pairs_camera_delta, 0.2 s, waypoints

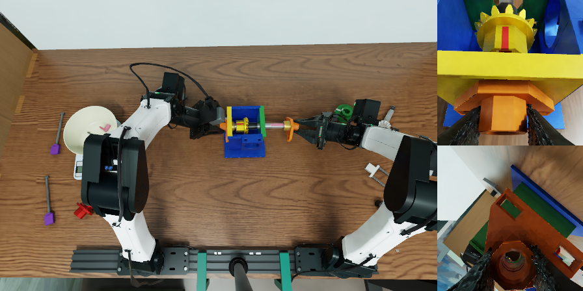R 245 -61 776, -85 -21 48, 0 91 41, 27. L 5 -60 770, 82 18 54, 2 94 -35, 27. Camera 799, -4 -34 -94

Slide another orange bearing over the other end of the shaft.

R: position x=-3 y=+0 z=-1 rotation rx=+0.1 ry=+0.4 rz=-0.2 grip=-27 | L: position x=+0 y=+0 z=+0 rotation rx=+0.0 ry=-0.1 rz=+0.0 grip=-27
